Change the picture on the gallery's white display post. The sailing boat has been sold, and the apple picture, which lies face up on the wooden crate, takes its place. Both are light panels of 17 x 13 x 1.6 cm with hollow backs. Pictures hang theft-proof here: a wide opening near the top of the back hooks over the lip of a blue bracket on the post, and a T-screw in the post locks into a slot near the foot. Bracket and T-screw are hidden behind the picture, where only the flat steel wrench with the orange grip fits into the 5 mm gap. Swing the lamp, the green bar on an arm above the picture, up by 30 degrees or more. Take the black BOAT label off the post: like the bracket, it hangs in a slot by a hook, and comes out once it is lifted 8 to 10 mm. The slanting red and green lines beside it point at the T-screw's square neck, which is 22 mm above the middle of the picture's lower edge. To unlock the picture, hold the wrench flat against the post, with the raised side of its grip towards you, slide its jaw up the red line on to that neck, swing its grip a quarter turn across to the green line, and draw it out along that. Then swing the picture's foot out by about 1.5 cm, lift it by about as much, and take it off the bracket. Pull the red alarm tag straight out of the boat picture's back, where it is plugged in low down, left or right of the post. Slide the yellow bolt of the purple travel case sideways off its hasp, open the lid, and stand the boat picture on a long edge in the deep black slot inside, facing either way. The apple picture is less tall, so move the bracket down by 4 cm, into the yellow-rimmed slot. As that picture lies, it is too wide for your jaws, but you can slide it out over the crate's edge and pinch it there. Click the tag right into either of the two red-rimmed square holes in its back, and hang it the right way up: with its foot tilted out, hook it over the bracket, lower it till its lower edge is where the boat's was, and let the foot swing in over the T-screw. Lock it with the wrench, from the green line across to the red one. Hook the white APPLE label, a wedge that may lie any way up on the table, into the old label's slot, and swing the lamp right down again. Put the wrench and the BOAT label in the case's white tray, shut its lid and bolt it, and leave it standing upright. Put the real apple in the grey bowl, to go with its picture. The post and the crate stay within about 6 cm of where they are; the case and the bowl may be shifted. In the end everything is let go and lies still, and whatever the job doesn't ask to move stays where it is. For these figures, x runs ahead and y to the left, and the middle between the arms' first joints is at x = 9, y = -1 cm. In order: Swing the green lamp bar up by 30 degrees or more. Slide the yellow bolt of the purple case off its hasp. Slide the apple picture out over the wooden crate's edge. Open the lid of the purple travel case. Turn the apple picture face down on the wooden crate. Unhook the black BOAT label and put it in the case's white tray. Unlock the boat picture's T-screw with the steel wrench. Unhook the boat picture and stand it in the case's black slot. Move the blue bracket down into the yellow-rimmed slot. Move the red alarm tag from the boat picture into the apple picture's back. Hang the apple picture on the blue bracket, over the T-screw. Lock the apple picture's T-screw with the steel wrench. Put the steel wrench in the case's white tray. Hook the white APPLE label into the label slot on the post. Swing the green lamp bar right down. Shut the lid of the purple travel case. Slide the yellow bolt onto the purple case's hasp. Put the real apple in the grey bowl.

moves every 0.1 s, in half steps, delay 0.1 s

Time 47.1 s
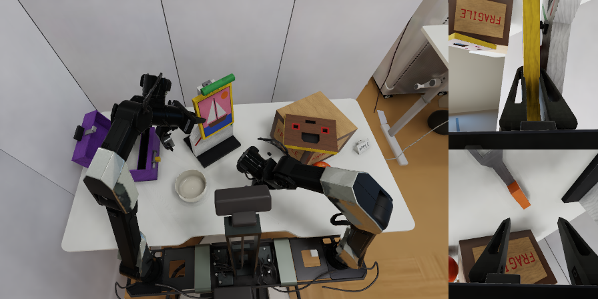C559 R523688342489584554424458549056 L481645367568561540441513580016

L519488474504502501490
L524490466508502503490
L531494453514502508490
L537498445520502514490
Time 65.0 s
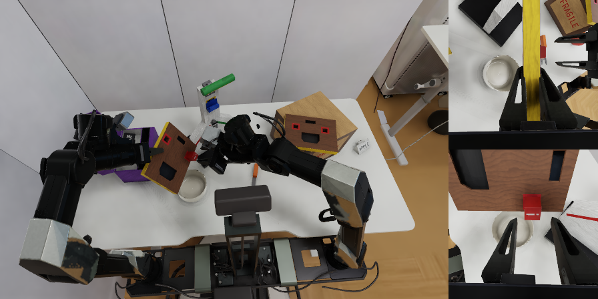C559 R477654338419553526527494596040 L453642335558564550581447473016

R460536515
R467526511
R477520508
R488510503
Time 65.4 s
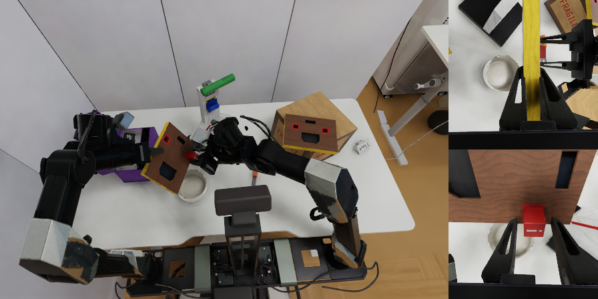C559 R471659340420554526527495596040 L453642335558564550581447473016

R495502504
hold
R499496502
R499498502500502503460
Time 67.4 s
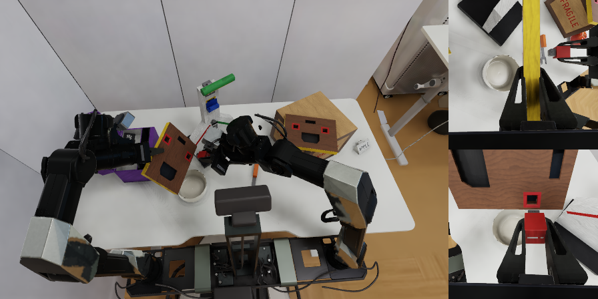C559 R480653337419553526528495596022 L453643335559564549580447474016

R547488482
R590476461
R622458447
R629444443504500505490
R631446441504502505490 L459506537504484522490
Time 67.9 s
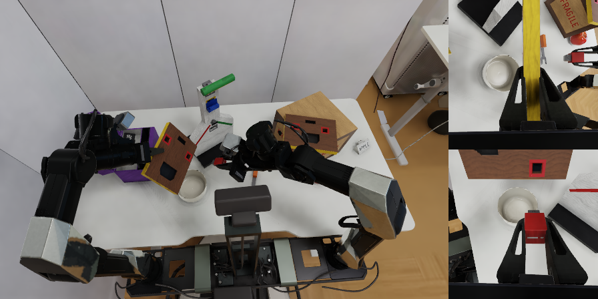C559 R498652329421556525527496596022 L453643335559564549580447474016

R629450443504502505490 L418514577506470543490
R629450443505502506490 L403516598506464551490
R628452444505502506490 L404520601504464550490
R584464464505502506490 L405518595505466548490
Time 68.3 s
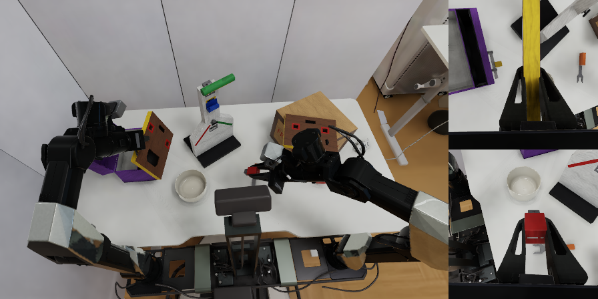C559 R521646318421556524527496596022 L435645351521575563597479493016

R538476488504504505490 L404520593505466548490
R508492499 L441526559503478530490
L478532524500492510490
L498524499
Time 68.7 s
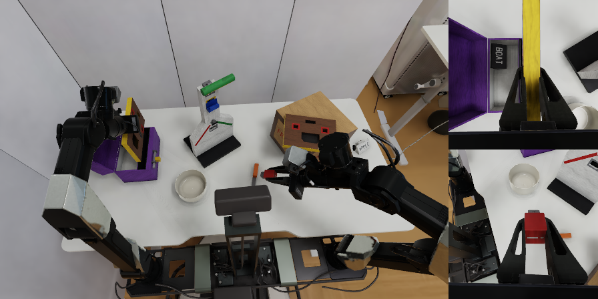C559 R525643316420553526528495596022 L422650364495575566600500508016

L498510496
hold
hold
hold
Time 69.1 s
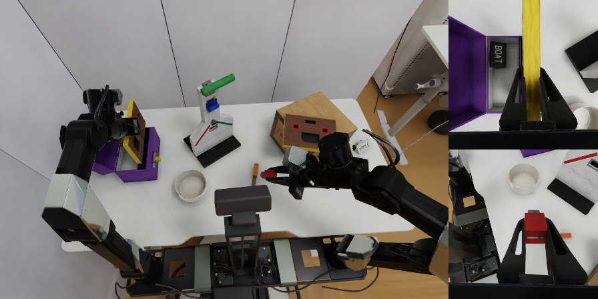C559 R525643316420553526528495596022 L422651363495575566600500508016

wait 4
L500514500
L503528500500502500490
L502534497
L501532496
L501526496
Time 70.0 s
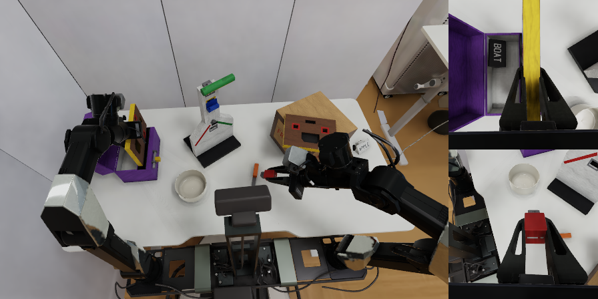C559 R525643316420553526528495596022 L422656364494575566600501508016

L502524494501502498490
L503520492498502499490
L502518487494500498490
L502516497491500499490
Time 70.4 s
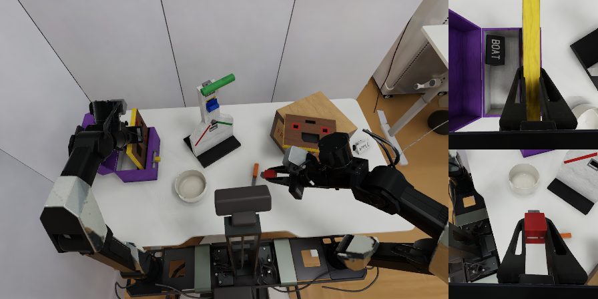C559 R525643316420553526528495596022 L422660362495576565600501507016

L501516506490500497490
L500518510490500497490
L500522510491500499490
L503522507
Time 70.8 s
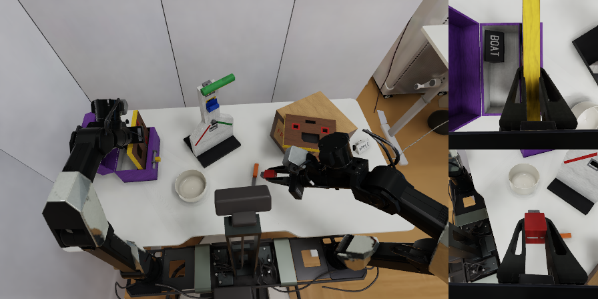C559 R525643316420553526528495596022 L422663363495579561600501507016

L502522504
L503532502
L502544501
L501550498
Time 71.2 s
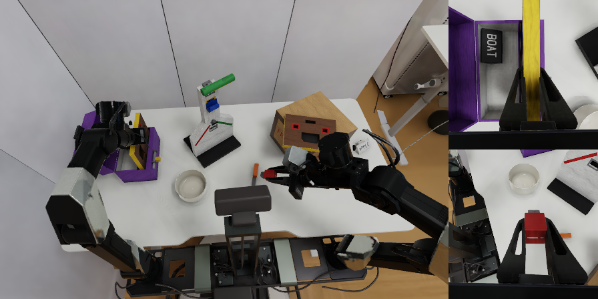C559 R525643316420553526528495596022 L422668364495579561600501507016

L501546498
L501534498
L503528500
L503524500
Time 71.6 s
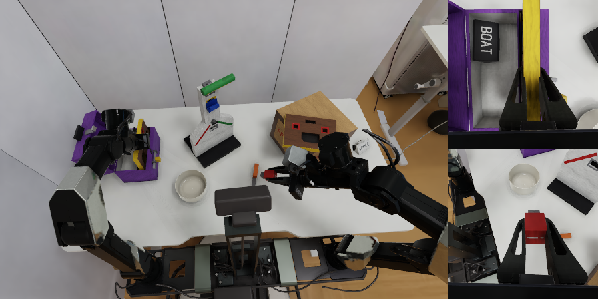C559 R525643316420553526528495596022 L422675364495580560600501508016

L503520500
L501516498
L503516500
L503516500
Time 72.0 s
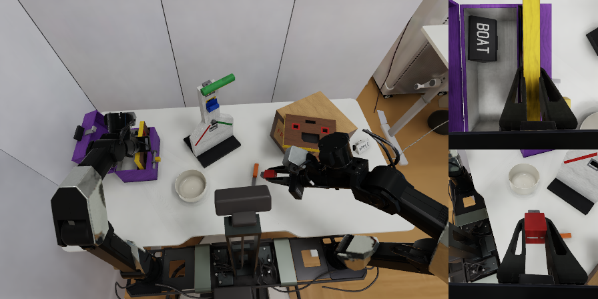C559 R525643316420553526528495596022 L422678364495580560600501508016

L503518500
L503516500
L503512500
L503512500
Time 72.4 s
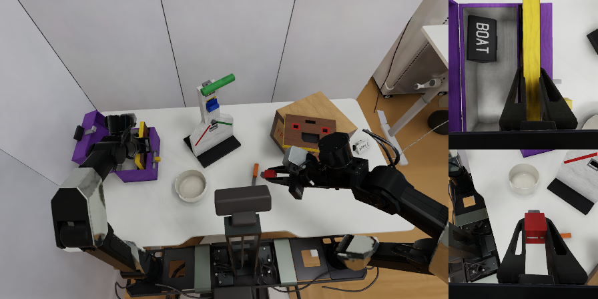C559 R525643316420553526528495596022 L422679364495578562600501508016

L503512500
L503512500
L503512500
L503510500
L501510498
L501510498
L502510497496502499515
L504510498496502499515
L503508500497500500513
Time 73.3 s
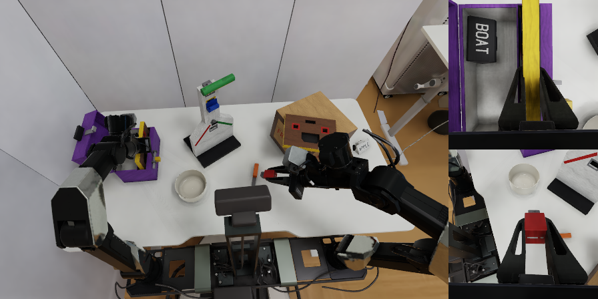C559 R525643316420553526528495596022 L422680365495579561600500507028

hold
L501496498
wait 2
L503472482
L505446462
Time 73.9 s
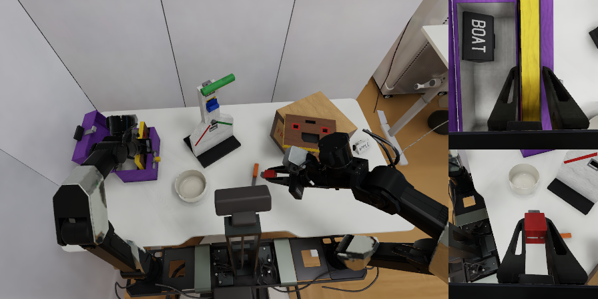C559 R525643316420553526528495596022 L422681363495581559600501507030

L539434456504502488514
L571440460504504473514
L606462465501508464509
L621474471500508458500
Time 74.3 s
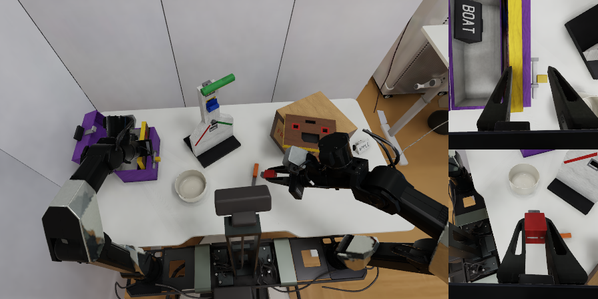C559 R525643316420553526528495596022 L433670355507579560599485508044

L631482471500510456500
L631484468500512456500
L631484468500512456500
L631484468500510456500
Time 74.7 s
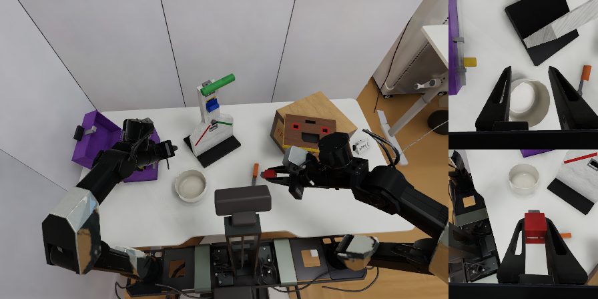C559 R525643316420553526528495596022 L458667350535573559589454505044

L633488472499510457500
L635492476500512456500
L634496488498512454500
L633502497498512454500
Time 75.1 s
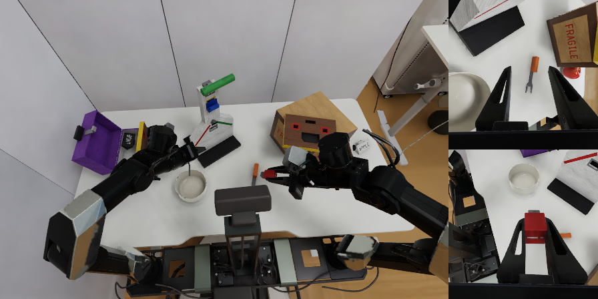C559 R525643316420553526528495596022 L484663346559557557569427501044

L633508509497510456500
L632512515497510456500
L633514521497510456500
L631518523497510456500
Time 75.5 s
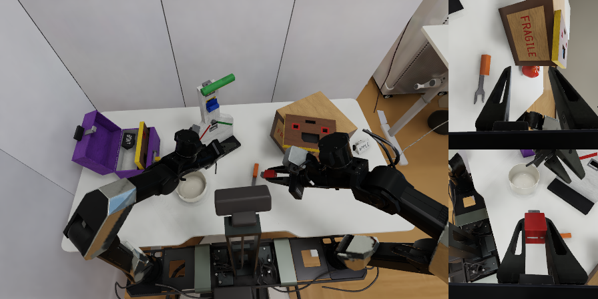C559 R525643316420553526528495596022 L509662350577534553541409500044

L631516523497510456500
L630516524498508454500
L626512526500508458500
L619512526500506463500
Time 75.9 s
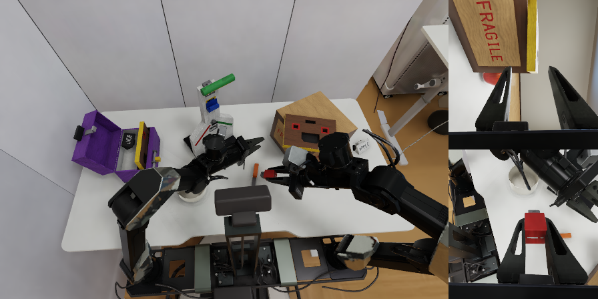C559 R525643316420553526528495596022 L533664356587509549510401500044

L584510520499504477500
L554508514500502493500
L524500507
L510490503
